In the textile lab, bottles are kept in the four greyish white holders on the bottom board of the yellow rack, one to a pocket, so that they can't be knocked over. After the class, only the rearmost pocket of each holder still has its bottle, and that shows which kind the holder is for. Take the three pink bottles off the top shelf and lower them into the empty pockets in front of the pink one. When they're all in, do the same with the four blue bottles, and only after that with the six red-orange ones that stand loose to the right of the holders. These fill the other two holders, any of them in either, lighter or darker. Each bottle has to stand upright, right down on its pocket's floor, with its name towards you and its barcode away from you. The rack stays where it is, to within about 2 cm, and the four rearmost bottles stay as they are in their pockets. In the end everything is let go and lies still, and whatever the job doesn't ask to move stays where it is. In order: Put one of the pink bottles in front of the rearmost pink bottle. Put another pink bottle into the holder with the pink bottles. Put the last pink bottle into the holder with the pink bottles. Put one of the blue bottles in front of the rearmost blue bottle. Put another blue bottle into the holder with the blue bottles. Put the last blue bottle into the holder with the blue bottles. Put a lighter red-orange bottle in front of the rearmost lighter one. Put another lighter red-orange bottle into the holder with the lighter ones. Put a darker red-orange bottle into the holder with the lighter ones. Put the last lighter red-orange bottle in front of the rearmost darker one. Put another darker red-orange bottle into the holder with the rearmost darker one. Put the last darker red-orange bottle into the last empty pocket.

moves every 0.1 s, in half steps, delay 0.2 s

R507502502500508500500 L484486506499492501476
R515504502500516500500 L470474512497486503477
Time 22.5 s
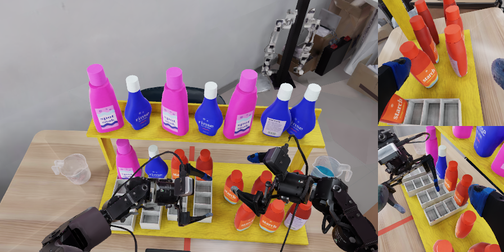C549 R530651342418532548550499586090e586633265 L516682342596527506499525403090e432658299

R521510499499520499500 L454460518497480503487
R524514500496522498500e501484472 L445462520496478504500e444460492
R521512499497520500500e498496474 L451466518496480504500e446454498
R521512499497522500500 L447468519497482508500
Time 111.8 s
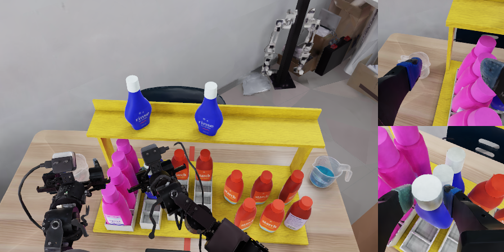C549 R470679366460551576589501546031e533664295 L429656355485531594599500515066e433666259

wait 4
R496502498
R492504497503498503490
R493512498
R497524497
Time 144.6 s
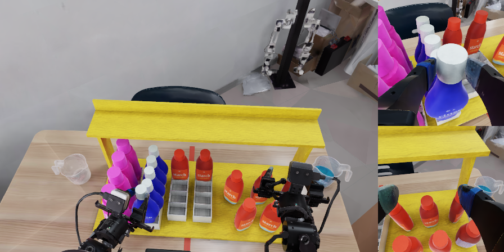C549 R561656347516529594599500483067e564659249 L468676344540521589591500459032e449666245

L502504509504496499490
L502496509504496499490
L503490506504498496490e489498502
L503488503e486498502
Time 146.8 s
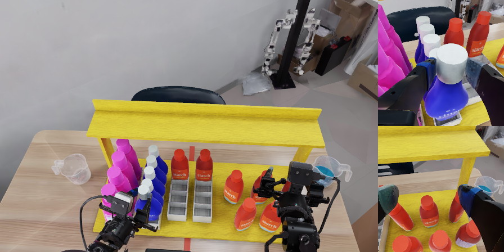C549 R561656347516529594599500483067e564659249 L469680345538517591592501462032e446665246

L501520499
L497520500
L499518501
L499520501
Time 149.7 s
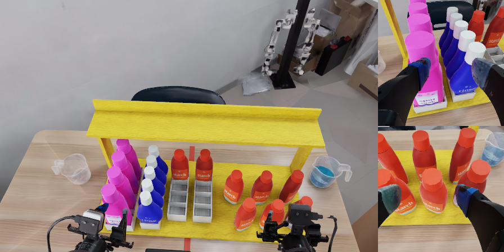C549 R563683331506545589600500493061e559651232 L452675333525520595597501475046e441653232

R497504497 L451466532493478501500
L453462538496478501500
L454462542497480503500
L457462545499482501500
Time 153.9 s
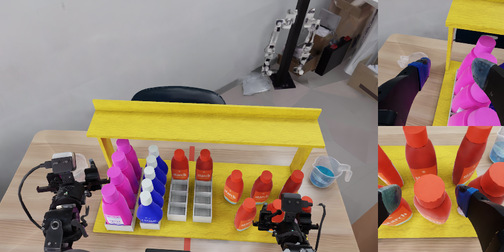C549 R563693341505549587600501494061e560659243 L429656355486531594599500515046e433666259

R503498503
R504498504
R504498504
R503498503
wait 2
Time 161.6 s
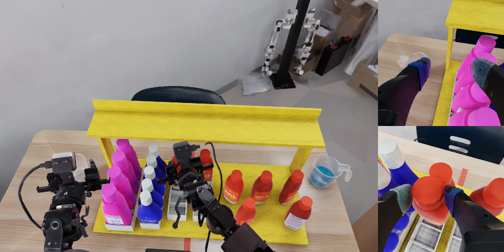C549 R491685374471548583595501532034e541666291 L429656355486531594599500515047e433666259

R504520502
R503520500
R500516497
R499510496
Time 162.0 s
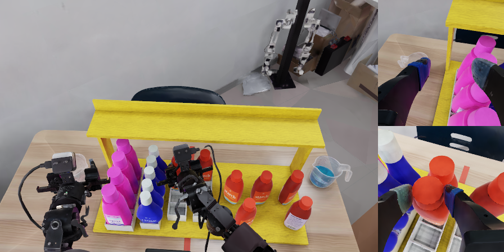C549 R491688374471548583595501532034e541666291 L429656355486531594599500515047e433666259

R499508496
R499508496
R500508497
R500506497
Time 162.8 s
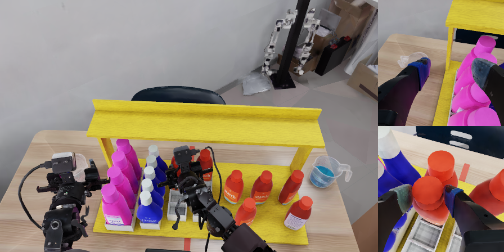C549 R491690374471549583595501532034e541666291 L429656355486531594599500515047e433666259

R500500500500498500527
R500500500500498500527
R501500501500500500524
R504506499497500500506
R504506499
R503504500
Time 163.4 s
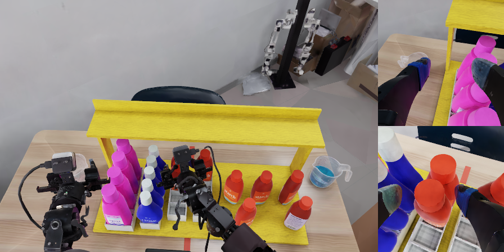C549 R490689374470547583594501533060e541666291 L429656355486531594599500515047e433666259

R501504499
R515496481
R527490461
R542492451
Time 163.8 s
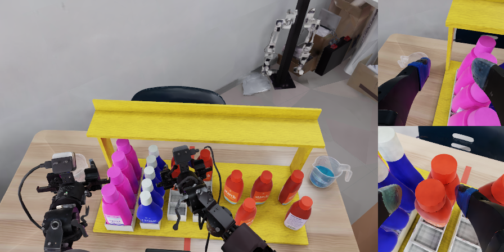C549 R490689374470547583594501534060e542666290 L429656355486531594599500515047e433666259

R550496445497498497500
R559494449497496497500
R559494449499494499500
R560498450500494500500
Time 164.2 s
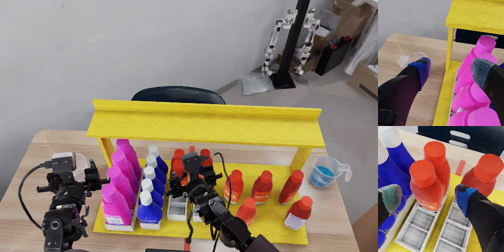C549 R498686365469547582593500536060e551666284 L429656355486531594599500515047e433666259

R560500450500492500500
R561498454499490499500
R563498456499490499500
R564498457501490499500
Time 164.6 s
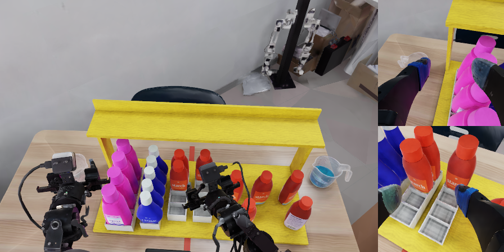C549 R509685356464548580591501541060e563663274 L429656355486531594599500515047e433666259

R564502454500490497500
R566504453499488499500
R564504454499488499500
R567506457499488496500
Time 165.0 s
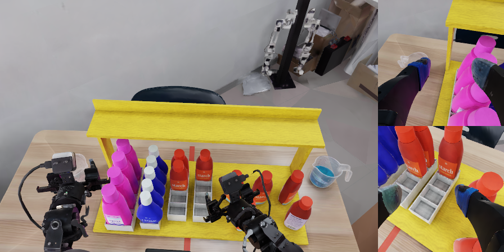C549 R520684348457547577588501548060e574653266 L429656355486531594599500515047e433666259

R565506459499488496500
R568508459499488496500
R569514460497488497500
R545514475496492496500
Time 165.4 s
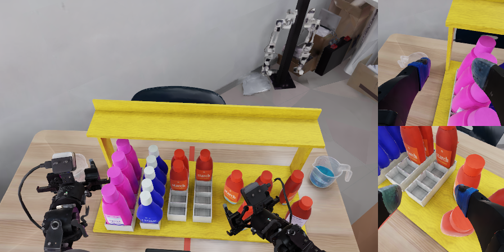C549 R530683341451546574583501555060e582641260 L429656355486531594599500515047e433666259

R542514480496494496500
R539508480499492499500
R547512481497494497500
R529510487
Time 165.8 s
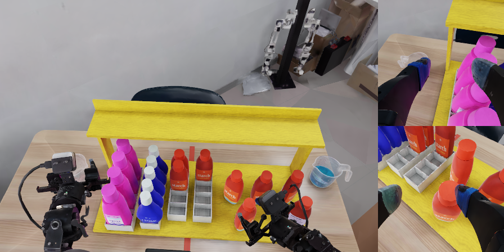C549 R540685335445546570579501562060e587628261 L429656355486531594599500515047e433666259

R523510492497496497500
R520508495
R523508495500496497500
R519508494
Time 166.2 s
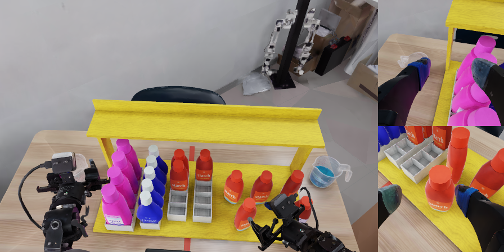C549 R546686333444548568577501564060e588624262 L429656355486531594599500515047e433666259

R517508495
R516508494499496499500
R516508494
R516506496
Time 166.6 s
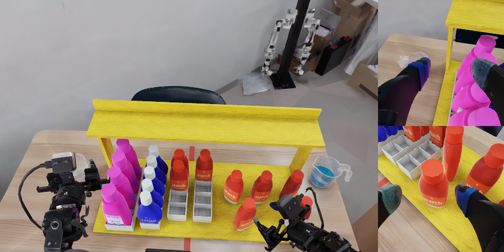C549 R550687333443548567576500565060e588623263 L429656355486531594599500515047e433666259

R509504498
R503504497
R500502497
hold
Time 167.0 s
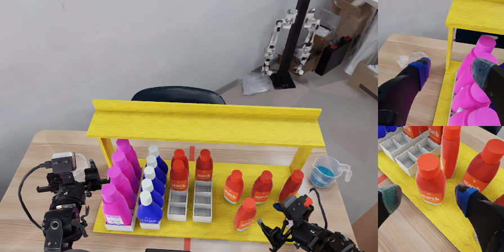C549 R552688332443548566576500566060e588623263 L429656355486531594599500515047e433666259

R500502497
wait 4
R484510515
R469516529
R469504537
R477496537
R480504529
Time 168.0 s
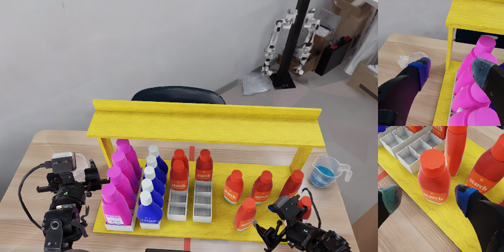C549 R548691334442550564575501566060e586631260 L429656355486531594599500515047e433666259

R482502525
R485502522
R489500518
R489500515
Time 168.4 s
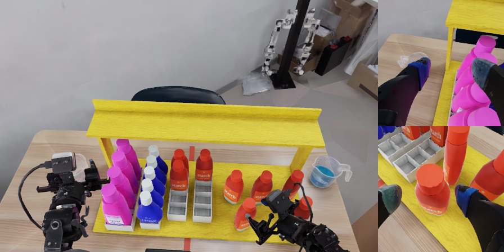C549 R545692339442549565575500566060e584638261 L429656355486531594599500515047e433666259

R489502515
R489502515
R491500514
R495498510
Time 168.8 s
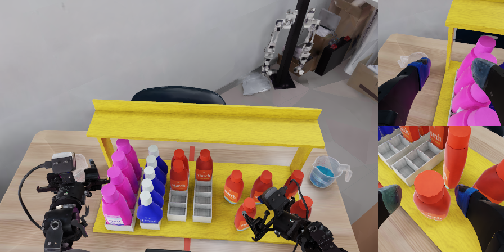C549 R543693341442549565575500566060e582641261 L429656355486531594599500515047e433666259

R498498507
R500498506
R500498503
R500498503
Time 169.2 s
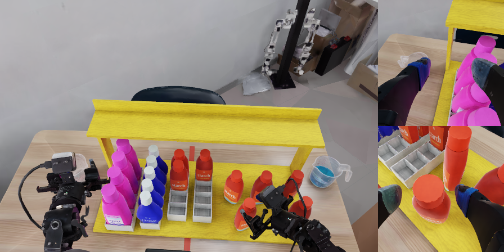C549 R542693342442549566575500566060e582643262 L429656355486531594599500515047e433666259

R500498503
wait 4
R500498500500500500460
R500498500500500500460
R500500500500500500460
R500500500499500501466
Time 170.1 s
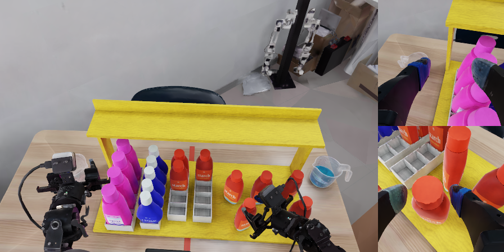C549 R542693342442549566575500566048e582643262 L429656355486531594599500515047e433666259

R500500500500500500466
R500498500500500500466
R500490500
R500480500
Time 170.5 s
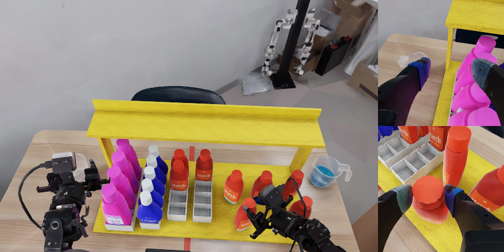C549 R542693342442549565575500566034e582643262 L429656355486531594599500515047e433666259

R496464496500504500490
R493446495503510503490
R476438498503514503490
R463440499503514500490
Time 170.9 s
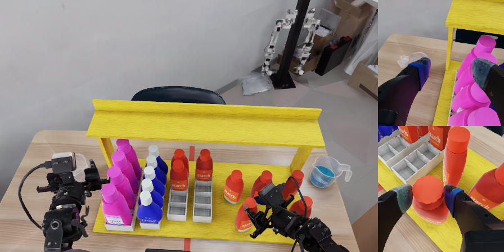C549 R542691342444551565576500565034e583640262 L429656355486531594599500515047e433666259

R446448506503512503490
R439456513504512504490
R431464523505512506490
R427464530507510505490
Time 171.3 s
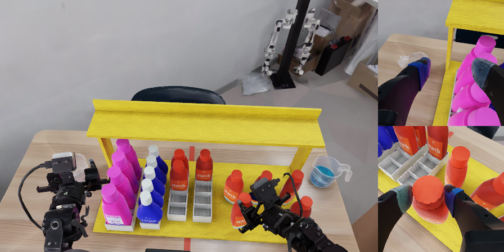C549 R536682341453553571583500555034e584636261 L429656355486531594599500515047e433666259

R427470532507510505490
R427472532508510506490
R426476535507510505490
R426478535507508505490
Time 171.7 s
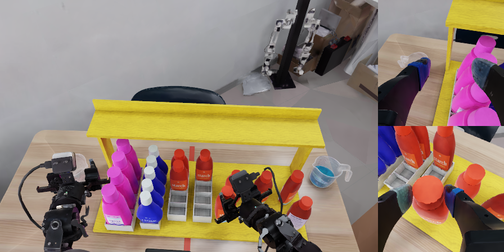C549 R524679345460553575588500547034e578649265 L429656355486531594599500515047e433666259

R426478535507508505490
R432482536506510503490
R432486536506510503490
R432488536507510505490
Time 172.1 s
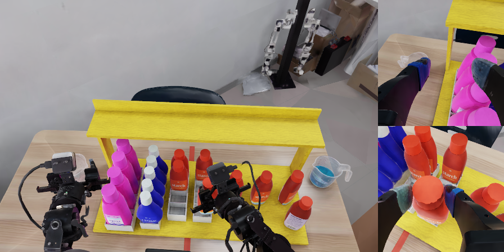C549 R513678350465552578591500542034e568659273 L429656355486531594599500515047e433666259

R454488524506504503490
R461490523504504502490e447520513
R466492526506508500490e440522509
R462492524504510504490
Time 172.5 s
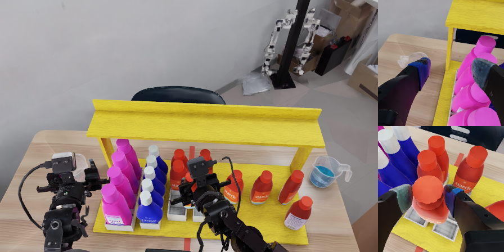C549 R500678356469552580593500536034e556665281 L429656355486531594599500515047e433666259

R474496513503506503490
R481496515504506502490
R482496516504506502490e462510497
R482494516507506502490e459510494
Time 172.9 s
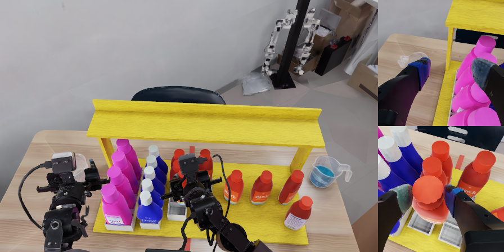C549 R495679359474552581595500531034e547668283 L429656355486531594599500515047e433666259

R487496512504506504490
R491500511503506503490
R491498514504508502490
R489494515506508500490
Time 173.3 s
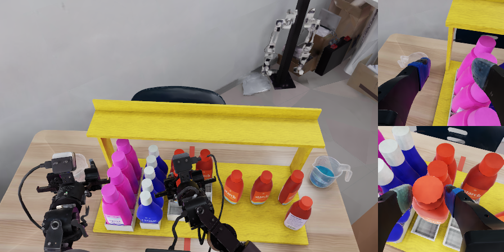C549 R492680360475551582596500529034e542669282 L429656355486531594599500515047e433666259

R490490512506504500490
R494488508e486502497
R498486507506500500490e490502495
R498488504
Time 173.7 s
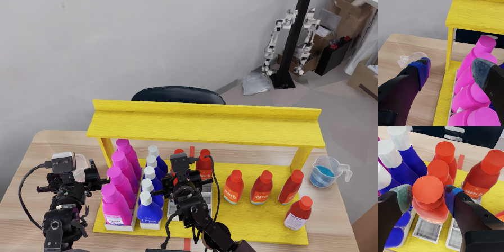C549 R491682362479552583597500524034e539669283 L429656355486531594599500515047e433666259

R501490504
R500490506
R501490504
R500494503
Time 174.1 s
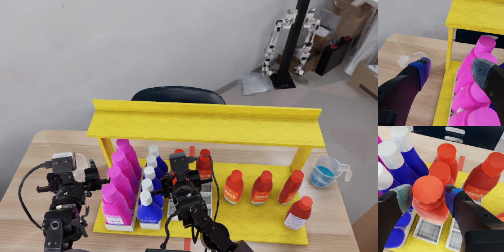C549 R490682362479551583597499525034e538670283 L429656355486531594599500515047e433666259

hold
hold
hold
hold
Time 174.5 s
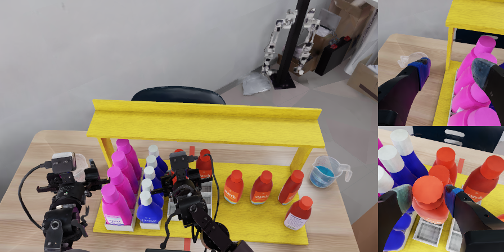C549 R490681363479550584597500524034e538670282 L429656355486531594599500515047e433666259

R497504500501500501490
R496508498
R497522497
R497532497
R497534497
R497530497
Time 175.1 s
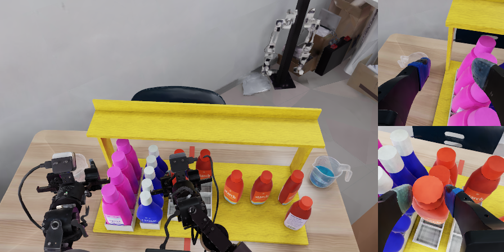C549 R490682363479548585597499524034e538670282 L429656355486531594599500515047e433666259

R499522499
R499518499
R500518500
R500520500
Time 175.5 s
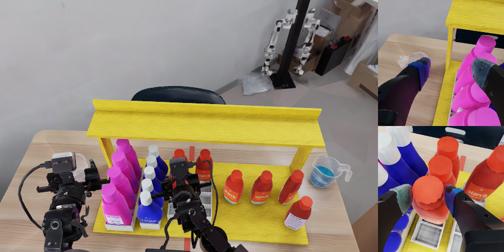C549 R490687363479549585597499524034e537670280 L429656355486531594599500515047e433666259

R500520500
R499514499
R497506497
R499502499
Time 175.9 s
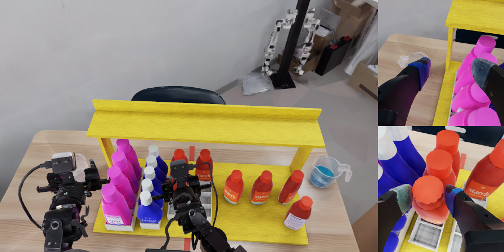C549 R490690363479549585597499524034e537670280 L429656355486531594599500515047e433666259

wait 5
R499502499500500500527
R499502499500500500527
R499502499500500500523
R501506499497500500505
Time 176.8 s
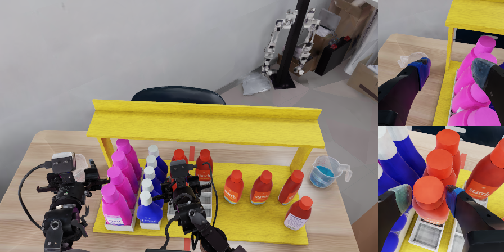C549 R490690363479548585597500524046e537671280 L429656355486531594599500515047e433666259

R501506499
R501504499
R501504499
R514500479500508500500
R524496458500514500500
R540498449499518499500
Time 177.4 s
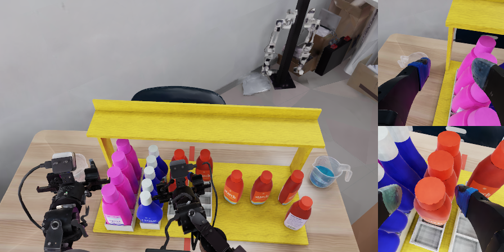C549 R490690363479548585597500525060e537671280 L429656355486531594599500515047e433666259

R550502451497520500500
R561500463500522500500e500504438
R568500470499524499500e491502437
R575504475497526500500
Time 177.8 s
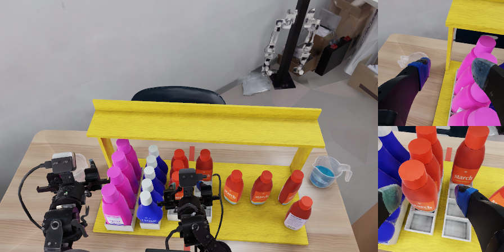C549 R497688356489548587599501512060e539671273 L429656355486531594599500515047e433666259

R570500479499524501500
R574498480500524500500e495496453
R577498480500524500500e485494451
R574502477499524501500
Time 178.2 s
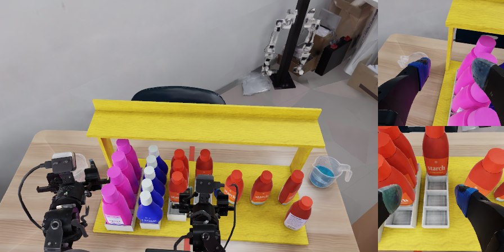C549 R512688351505548588600501494060e539672262 L429656355486531594599500515047e433666259

R573498479499524499500
R573496479499524499500
R576498479499524499500e483492467
R574500477499524499500e476492465
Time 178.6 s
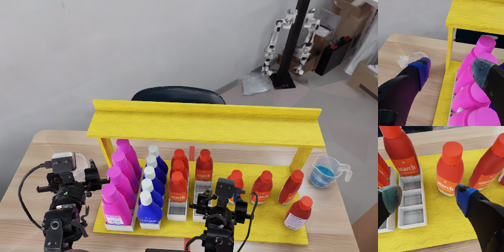C549 R526687348518548586598501478060e538671255 L429656355486531594599500515047e433666259

R573500476500526500500
R573496479500524500500
R574496477500524500500
R574498477500524500500e489496485
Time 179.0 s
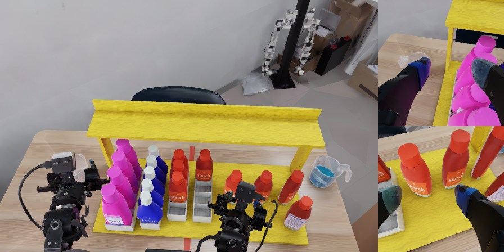C549 R538687344531549582594500465060e536670251 L429656355486531594599500515047e433666259

R574498477499524499500e483496488
R573498479500524500500
R573496479500524500500
R544500486500514500500
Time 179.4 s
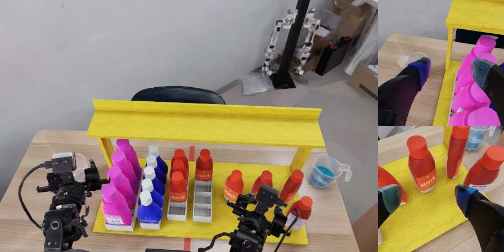C549 R554686340545548575586501448060e535669248 L429656355486531594599500515047e433666259

R540498487499514499500
R542498486500514500500
R546496488500516500500e488502505
R529498493500510500500e486502505
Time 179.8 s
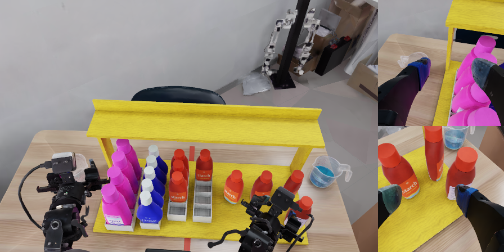C549 R564686337553549569579501439060e535669248 L429656355486531594599500515047e433666259

R521498494500508500500
R523496495501508499500
R523496495501508499500
R520498498500506500500
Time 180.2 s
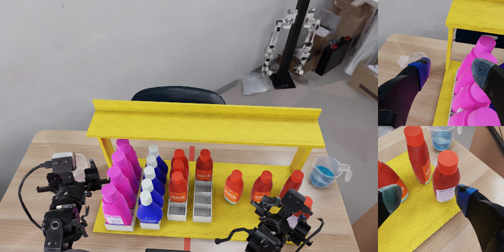C549 R570686335557549565575501434060e534669249 L429656355486531594599500515047e433666259

R519498496500506500500
R517498498
R517498498500506500500
R516498496e491502508
